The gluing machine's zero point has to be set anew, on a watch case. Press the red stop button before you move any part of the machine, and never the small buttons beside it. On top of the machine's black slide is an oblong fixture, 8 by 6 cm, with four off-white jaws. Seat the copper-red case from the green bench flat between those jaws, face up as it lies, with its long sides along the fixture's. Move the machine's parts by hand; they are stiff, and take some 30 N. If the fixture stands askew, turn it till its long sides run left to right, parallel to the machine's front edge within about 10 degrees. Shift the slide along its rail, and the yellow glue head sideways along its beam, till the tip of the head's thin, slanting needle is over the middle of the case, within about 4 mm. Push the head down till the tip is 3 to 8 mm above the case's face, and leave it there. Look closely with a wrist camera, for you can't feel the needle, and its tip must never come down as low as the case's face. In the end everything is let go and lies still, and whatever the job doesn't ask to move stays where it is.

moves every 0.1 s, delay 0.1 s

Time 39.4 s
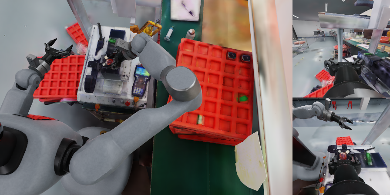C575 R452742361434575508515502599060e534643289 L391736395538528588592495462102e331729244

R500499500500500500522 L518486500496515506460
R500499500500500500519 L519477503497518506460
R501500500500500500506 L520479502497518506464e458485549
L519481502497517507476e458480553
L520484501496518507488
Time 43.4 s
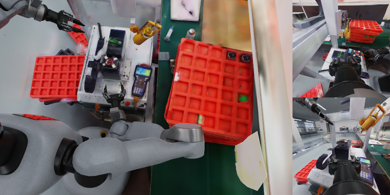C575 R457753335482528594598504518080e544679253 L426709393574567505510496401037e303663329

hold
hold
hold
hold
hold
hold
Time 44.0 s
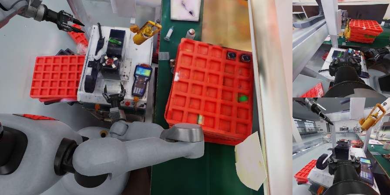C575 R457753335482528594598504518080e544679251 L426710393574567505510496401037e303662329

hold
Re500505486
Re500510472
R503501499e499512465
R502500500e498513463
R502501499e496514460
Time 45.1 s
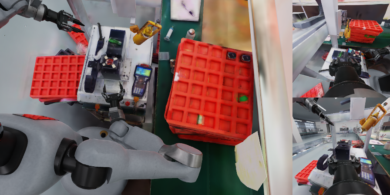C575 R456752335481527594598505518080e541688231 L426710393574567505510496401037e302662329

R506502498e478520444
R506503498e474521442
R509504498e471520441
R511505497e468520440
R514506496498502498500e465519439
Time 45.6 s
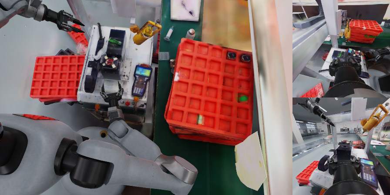C575 R453751336480526594598506519080e535695218 L426710393574567505510496401037e302662329

R516507495498502497500e462517440
R518509494498502497500e460516441
R521510494497503497500e458514444
R518509494497502497500e455514448
R515508495498502498500e454514453
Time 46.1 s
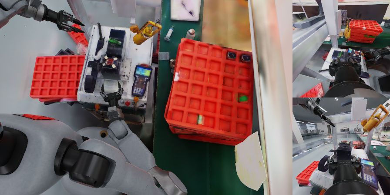C575 R453751336480526594598505520080e524702203 L426710393574567505510496401037e302662329

R517509494498503498500e456511459
R518511492497503497500e459508464
R519513491496502497500e460505466
R520514491496502497500e458504468
R523515490496503496500e457503469
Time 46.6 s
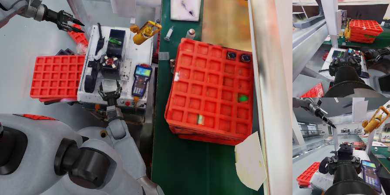C575 R452749337479524595598506520080e507709191 L426710393574567505510496401037e302662329

R516512491496502498500e455505473
R510508494497501499500e454506478
R507506496e455507483
R505505496
R504504496
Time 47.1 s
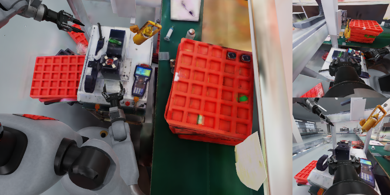C575 R456752335481527595598504518080e493711183 L426710393574567505510496401037e302662329

R502503498
hold
hold
hold
hold
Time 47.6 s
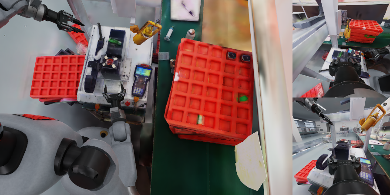C575 R457753335482528594598504518080e489711182 L426710393574567505510496401037e302662329

hold
hold
hold
hold
R501501505500500500460
R502501511500500500460
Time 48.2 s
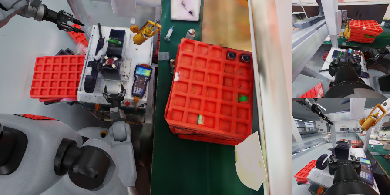C575 R457753335482528594598504518075e488712182 L426710393574567505510496401037e302662329

R502500516500500500460
R501499516501500500460
R500499515501499500462
R500500514500499500475
R501499513500500501493
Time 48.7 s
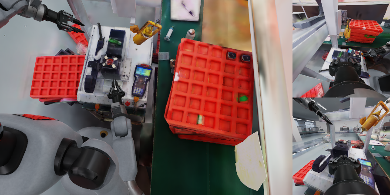C575 R458753341481528594598503518004e488716187 L426710393574567505510496401037e302662329

R500499511
R499499508
R499499506
R499498504
R500497504
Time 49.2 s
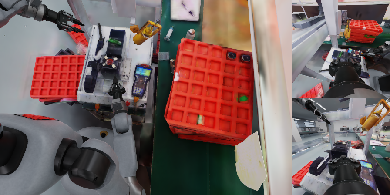C575 R459753345481528594598504518000e488718190 L426710393574567505510496401037e302662329

R500496504
R501495504
R501495504
R502494504
R503494505
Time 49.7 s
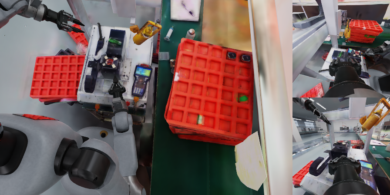C575 R459753346481529594598505518000e488719191 L426710393574567505510496401037e302662329

R503493506
R503492506
R504492506
R504492507
R504492508
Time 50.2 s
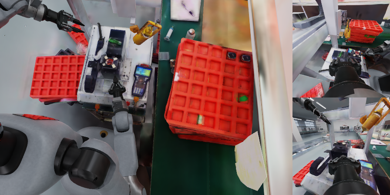C575 R459753346480530593598505519000e489719192 L426710393574567505510496401037e302662329

R504492510
R504492512
R504491514
R504491515
R505491517
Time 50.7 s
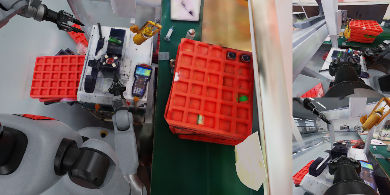C575 R459753348480530593598505519000e489720193 L426710393574567505510496401037e302662329

R505491519
R505491521
R505491521
R505491523
R506491525
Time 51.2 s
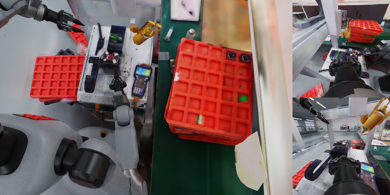C575 R460753354480530593598505519000e489723199 L426710393574567505510496401037e302662329

R506491527
R506491528
R506491528
R506491527
R506491525
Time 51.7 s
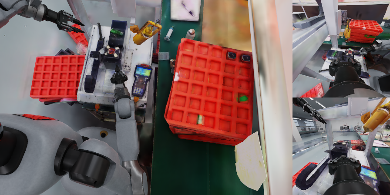C575 R461753363480530593598505519000e489727207 L426710393574567505510496401037e302662329

R505490523
R505490520
R505490518
R505490516
R504490514
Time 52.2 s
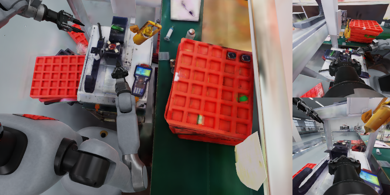C575 R462753369480530593598505519000e488729214 L426710393574567505510496401037e302662329

R504490511
R504490509
R502493506
R501495505
R501496504
R499498502
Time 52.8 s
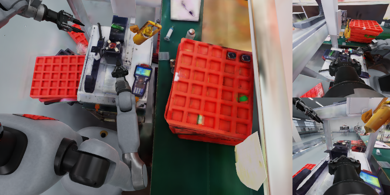C575 R462753371480530593598505519000e488729215 L426710393574567505510496401037e302662329

R498500500
R498501499e505498499
R498500500e505498500
hold
hold
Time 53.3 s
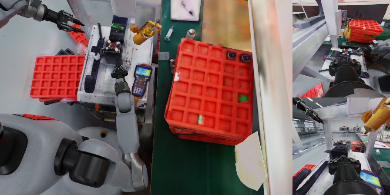C575 R461753370481528594598505518000e489729214 L426710393574567505510496401037e302662329

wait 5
R501498501
R502497502
R502496503
R503495504
R504493505
R505492506
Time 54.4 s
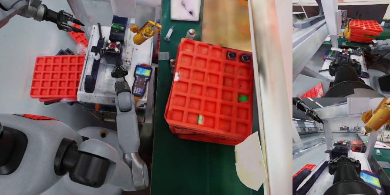C575 R461753371480529594598505519000e490729215 L426710393574567505510496401037e302662329

R505491507
R506490507
R506490508
R506491508
R506490508
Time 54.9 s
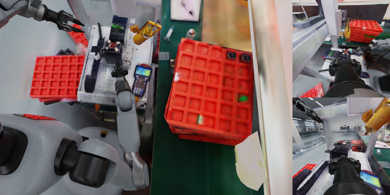C575 R461753371480530593598505520000e490729216 L426710393574567505510496401037e302662329

R506490508
R506490508
R506491508
R504493506
R503495504
R502496503
R501498501
R500500499
R499501498
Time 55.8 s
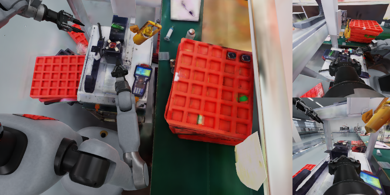C575 R461753371480529594598505519000e490729216 L426710393574567505510496401037e303662329

hold
hold
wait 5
R500496495 L515495499
R499492490 L529491498500500501500
R500490489 L535488497500501501500
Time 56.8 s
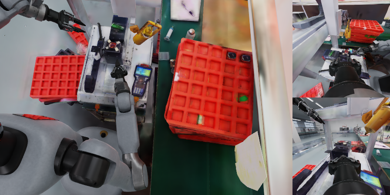C575 R460752369481528594598505519000e489729214 L431708393573568505510496401037e306661331

R501486492499501499500 L533488499501500502500
R501482495497502499500 L533489500e522481517
R500478498498502499500 L533488498500500501500e521470517
R500476500498503500500 L529490500500500503500
R499476501497503500500 L531491500500500503500
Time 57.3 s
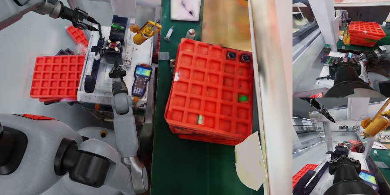C575 R460745366485533593599504515000e489728212 L448702392572570505510496401037e318653339

R499475502498502500500e504501509 L532491499
R500483503e509499507 L530491501500499503500e528469511
R499493501 L531491501500499503500e531466510
L531489501
L530493502501500502500
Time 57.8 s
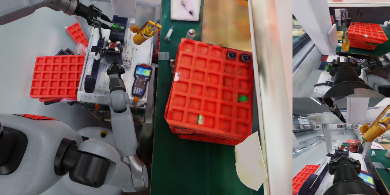C575 R460739367487535593599504513000e490728214 L464697390570572504510496401037e331641345

L529495501500500503500e533477506
Re512496502 L527494501e531477503
Re514496503 L518496504
R500498501 L512503504
L511507503e515489500
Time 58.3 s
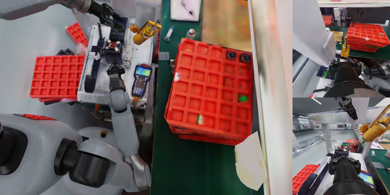C575 R460739367486535593599504513000e492728214 L477695390568574504510497401037e344633347

L511508501e516485499
Re512496502 L507506503
Re514495503 L506504504
L506504502
L507506501e513485498
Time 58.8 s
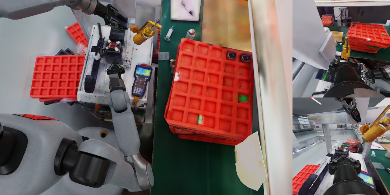C575 R460738367486535593599504513000e495727215 L482698390568574505510497401037e349629347

L507505501500499501500e515481497
Re513495503 L503504503
Re513495502 L502501502
Le503496499
hold
